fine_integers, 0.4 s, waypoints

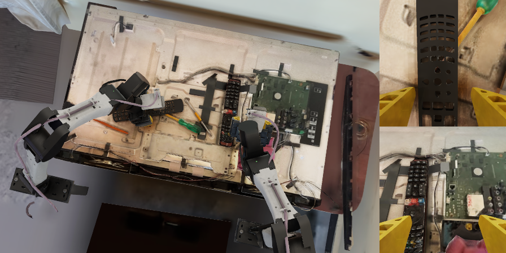R 361 -261 116, 71 5 -70, 8 -100 1, 79. L 341 98 28, 7 -41 -91, -93 -36 9, 66. Camera 57 -118 1471, 18 4 -98, 22 -98 0
36109,-26087,11619,-28773,-1169,-12040,7898,34063,9793,2828,23241,-15590,4285,6550

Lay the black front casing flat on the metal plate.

36034,-26117,12454,-28629,-1251,-12235,7950,34186,10133,1686,23301,-15381,3946,6468
